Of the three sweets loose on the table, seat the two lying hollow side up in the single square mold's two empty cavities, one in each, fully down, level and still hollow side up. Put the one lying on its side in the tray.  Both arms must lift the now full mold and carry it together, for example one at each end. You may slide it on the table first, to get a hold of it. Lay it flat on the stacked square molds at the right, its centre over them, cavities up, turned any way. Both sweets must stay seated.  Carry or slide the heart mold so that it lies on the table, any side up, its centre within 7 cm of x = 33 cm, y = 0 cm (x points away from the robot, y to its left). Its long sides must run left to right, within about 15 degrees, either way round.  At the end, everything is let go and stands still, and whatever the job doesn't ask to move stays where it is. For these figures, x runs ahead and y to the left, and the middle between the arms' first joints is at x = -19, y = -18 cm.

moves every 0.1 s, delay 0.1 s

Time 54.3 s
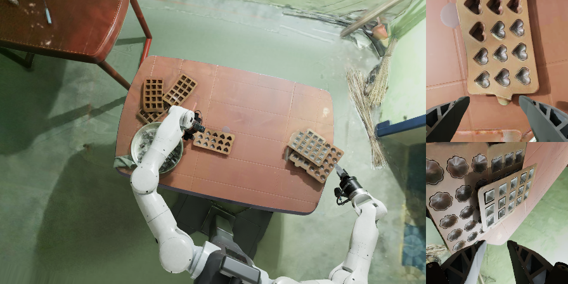C582 R655796265479561576442429541029e631745146 L478813310519598492461500408062e436730244

hold
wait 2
L494509496500498500500
L489517492500496500500
L489521492499497501500
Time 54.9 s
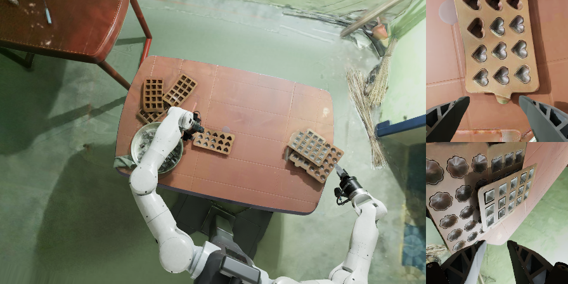C582 R655796265479561576442429541029e631745146 L477815310520598493463501407062e434731244

L495519495
L499518498
L501519499
L507512497
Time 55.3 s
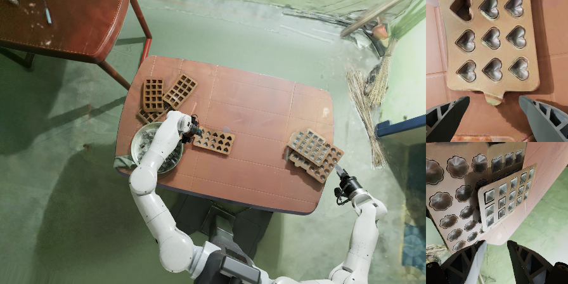C582 R655796265479561576442429541029e631745146 L475823308519598493465500406062e433733243

L511505496
L520501494
L525500491
L531500490500503499500
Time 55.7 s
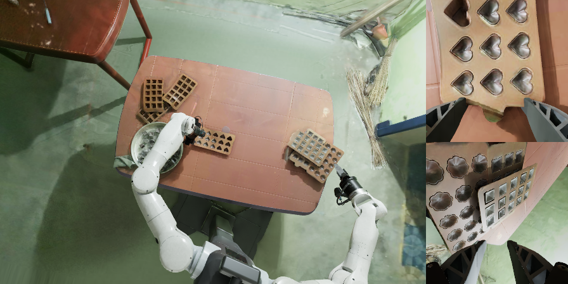C582 R655796265479561576442429541029e631745146 L479825306519598493466499406062e435734244

L535499490500505499500
L531499492500505499500
L526499494500505500500
L520499495500504500500
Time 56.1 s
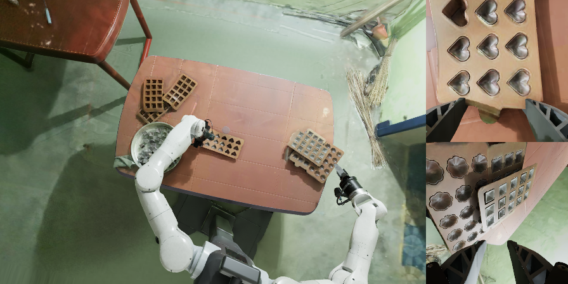C582 R655796265479561576442429541029e631745146 L491825303519598492461500408062e438734245

L517499495500504500500e505506502
L508499498e502506500
L505501497
L502501498
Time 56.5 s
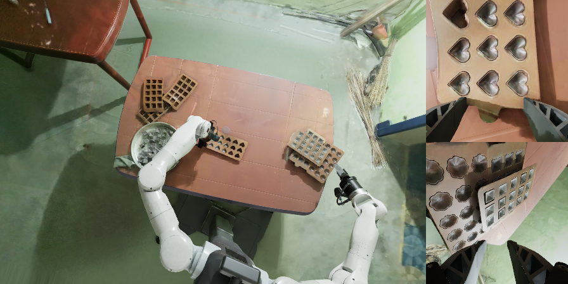C582 R655796265479561576442429541029e631745146 L496825302519598491458500409062e440736246

L501501498
L501500499
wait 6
L493496502
L485491506
L479478509
L478467510
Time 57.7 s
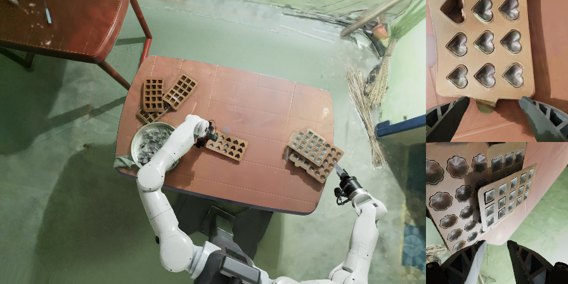C582 R655796265479561576442429541029e631745146 L493823302518598490456499410062e439735245

L483466509
L486471507
L490480505
L492485505
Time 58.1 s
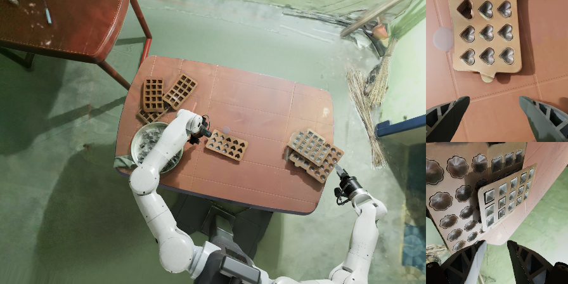C582 R655796265479561576442429541029e631745146 L486811305518598490457499410062e435730244

L495493503
L496497503
L497499501
L497499501
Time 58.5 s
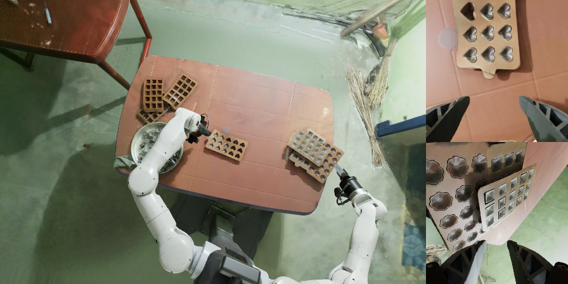C582 R655796265479561576442429541029e631745146 L485808305519598490457499410062e434729244

L498499502
L498499502
L498499502
L498499501
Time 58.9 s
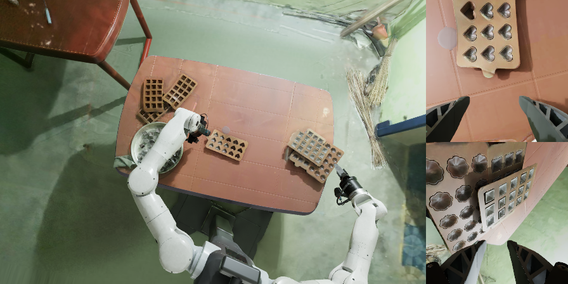C582 R655796265479561576442429541029e631745146 L485808305519598490457499410062e434729244

L498499501
L498499501
L498499502
L498499502
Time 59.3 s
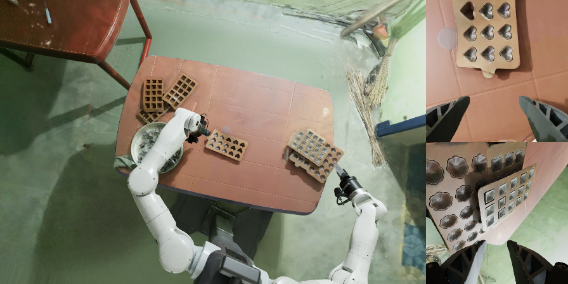C582 R655796265479561576442429541029e631745146 L485808305519598490457499410062e434729244

hold
hold
hold
hold
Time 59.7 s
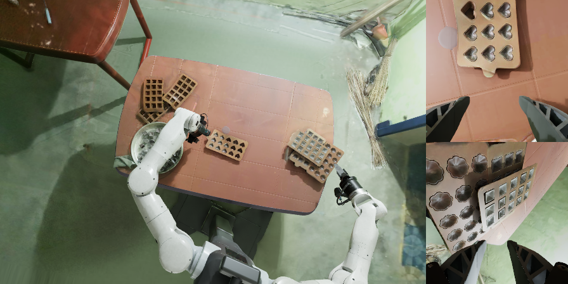C582 R655796265479561576442429541029e631745146 L485808305519598491457500410062e434729243

hold
hold
hold
hold
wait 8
done
